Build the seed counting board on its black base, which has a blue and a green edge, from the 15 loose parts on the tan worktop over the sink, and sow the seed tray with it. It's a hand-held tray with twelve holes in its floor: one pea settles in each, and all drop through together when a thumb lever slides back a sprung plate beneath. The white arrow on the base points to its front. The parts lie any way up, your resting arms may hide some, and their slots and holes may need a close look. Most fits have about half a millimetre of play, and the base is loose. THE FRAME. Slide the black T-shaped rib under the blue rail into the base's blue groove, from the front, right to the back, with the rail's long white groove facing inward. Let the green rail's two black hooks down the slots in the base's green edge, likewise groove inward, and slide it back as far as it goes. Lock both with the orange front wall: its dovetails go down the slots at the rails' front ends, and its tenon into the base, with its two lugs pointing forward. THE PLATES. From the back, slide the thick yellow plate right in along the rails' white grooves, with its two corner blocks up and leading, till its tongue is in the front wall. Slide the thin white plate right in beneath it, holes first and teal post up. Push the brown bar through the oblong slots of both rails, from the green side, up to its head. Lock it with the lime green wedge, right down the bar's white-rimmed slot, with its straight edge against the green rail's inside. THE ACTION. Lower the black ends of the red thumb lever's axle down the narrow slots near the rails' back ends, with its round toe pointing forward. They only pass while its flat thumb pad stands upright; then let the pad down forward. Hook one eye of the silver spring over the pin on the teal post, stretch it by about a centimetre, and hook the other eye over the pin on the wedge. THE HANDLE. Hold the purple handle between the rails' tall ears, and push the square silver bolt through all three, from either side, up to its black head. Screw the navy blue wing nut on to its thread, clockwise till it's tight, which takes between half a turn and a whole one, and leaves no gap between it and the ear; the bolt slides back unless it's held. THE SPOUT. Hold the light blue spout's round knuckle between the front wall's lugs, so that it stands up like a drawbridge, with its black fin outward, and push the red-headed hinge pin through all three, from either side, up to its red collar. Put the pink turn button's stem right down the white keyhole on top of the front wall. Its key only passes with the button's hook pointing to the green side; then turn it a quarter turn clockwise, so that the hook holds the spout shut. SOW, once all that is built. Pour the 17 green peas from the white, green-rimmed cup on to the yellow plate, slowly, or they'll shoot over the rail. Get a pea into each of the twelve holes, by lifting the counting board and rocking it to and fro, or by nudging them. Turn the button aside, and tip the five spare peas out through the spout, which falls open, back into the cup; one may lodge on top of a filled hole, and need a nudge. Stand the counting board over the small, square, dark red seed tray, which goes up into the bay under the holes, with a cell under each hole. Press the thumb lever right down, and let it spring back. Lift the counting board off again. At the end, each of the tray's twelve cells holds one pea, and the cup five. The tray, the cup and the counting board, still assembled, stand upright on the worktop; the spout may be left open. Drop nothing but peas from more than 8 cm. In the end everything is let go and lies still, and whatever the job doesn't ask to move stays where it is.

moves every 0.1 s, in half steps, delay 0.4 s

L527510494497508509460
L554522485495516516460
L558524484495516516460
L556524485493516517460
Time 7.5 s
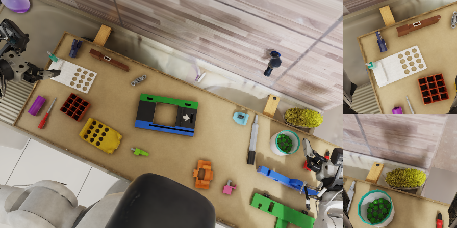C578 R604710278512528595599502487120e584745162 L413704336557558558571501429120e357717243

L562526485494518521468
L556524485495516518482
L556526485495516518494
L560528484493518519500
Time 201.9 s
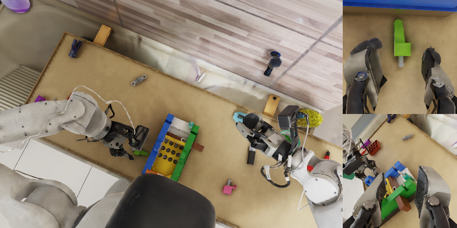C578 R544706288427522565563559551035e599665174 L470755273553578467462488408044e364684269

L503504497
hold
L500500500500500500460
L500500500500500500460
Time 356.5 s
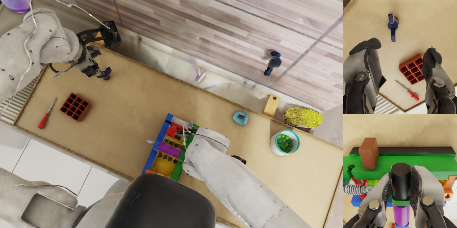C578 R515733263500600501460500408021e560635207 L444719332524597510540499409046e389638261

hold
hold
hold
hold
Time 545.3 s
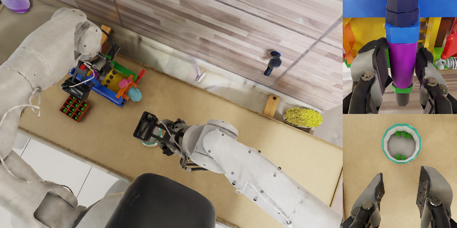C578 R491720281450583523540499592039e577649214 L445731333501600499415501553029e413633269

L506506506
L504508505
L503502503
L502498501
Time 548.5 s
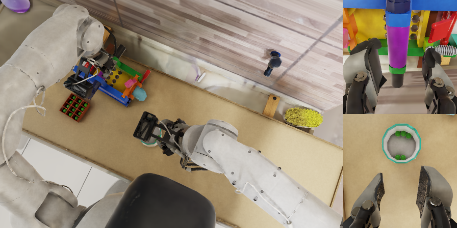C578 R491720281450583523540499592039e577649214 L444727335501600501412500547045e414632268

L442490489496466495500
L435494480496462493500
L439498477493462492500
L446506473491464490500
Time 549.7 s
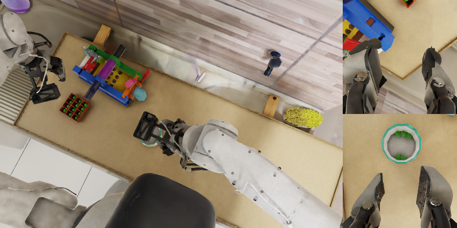C578 R491720281450583523540499592039e577649214 L411724325516598493404514474045e396631257

L503516476489486491500
L506512479489490493500
L505510484492492494500
L505510488492494494500
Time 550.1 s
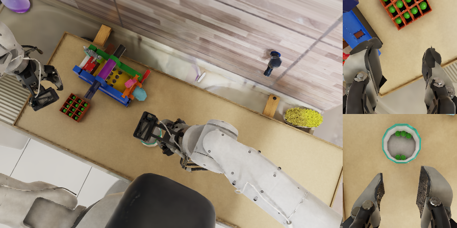C578 R491720281450583523540499592039e577649214 L409729317526595486412517455045e392633256

L505508488494496495500
L503506491495494497500
L503506491495494497500
L503508491494496495500
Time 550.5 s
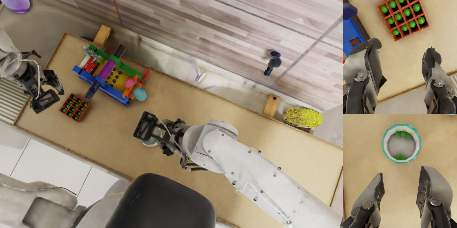C578 R491720281450583523540499592039e577649214 L410731314532593482416518448045e391634257

L504506493494496495500
L503504495
hold
hold
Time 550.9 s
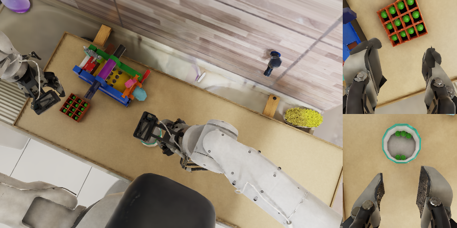C578 R491720281450583523540499592039e577649214 L411733312534592480419518445045e390634257

hold
hold
hold
hold
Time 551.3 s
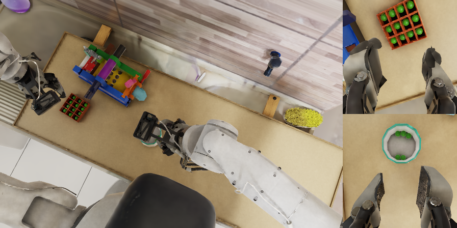C578 R491720281450583523540499592039e577649214 L411733311536591479420518443045e390635257

hold
hold
hold
hold
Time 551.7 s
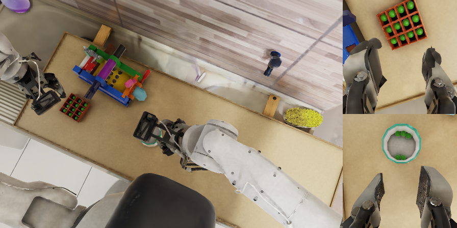C578 R491720281450583523540499592039e577649214 L411733311536591478420518443045e389635257

hold
hold
hold
hold
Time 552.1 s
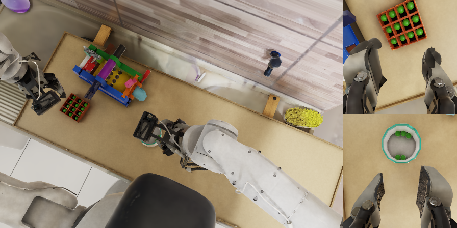C578 R491720281450583523540499592039e577649214 L411733311536591478420518443045e389635257

done
